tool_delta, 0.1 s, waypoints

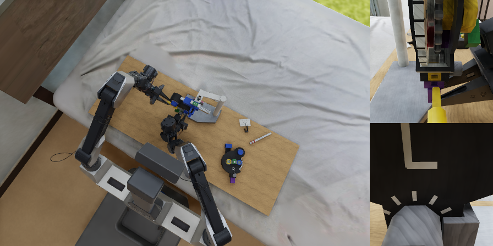R -4 1147 322, 43 44 79, 88 -3 -47, 24. L -86 1101 372, 77 50 -41, -47 -1 -89, 15. Camera 1229, 0 97 23, 100 0 0

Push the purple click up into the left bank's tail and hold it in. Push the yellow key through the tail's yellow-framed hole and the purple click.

R509498495500500501476 L499500500501499500485
